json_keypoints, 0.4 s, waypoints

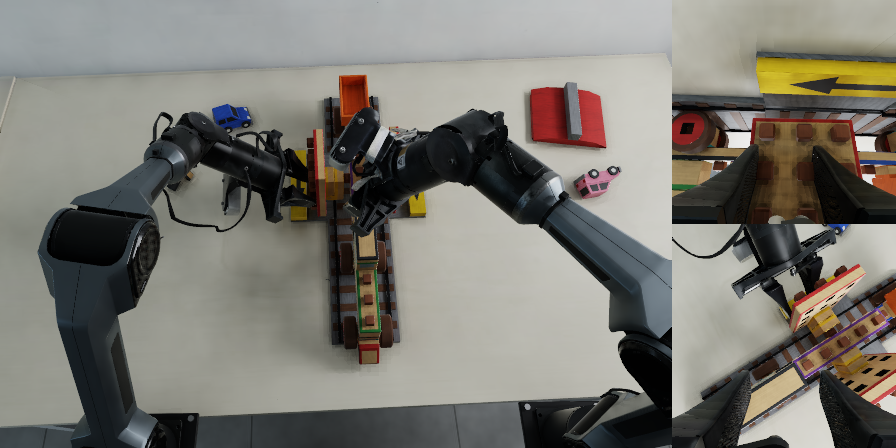R 320 -12 211, 26 42 -87, 86 -52 0, 57. L 404 75 77, 1 -70 -71, 100 2 -1, 45. Camera -25 34 827, 43 -1 -90, -3 -100 0
{"right": {"points": [289.5, -62.8, 315.5, 287.2, 7.7, 211.1, 353.2, -32.2, 211.1]}, "left": {"points": [402.7, 159.8, 162.7, 436.4, 76.1, 77.1, 371.2, 74.9, 77.5]}}

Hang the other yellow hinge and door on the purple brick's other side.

{"right": {"points": [289.6, -62.7, 315.5, 287.1, 8.1, 211.2, 353.6, -32.2, 211.2]}, "left": {"points": [400.7, 164.9, 164.0, 410.8, 80.1, 79.0, 390.8, 80.0, 79.1]}}
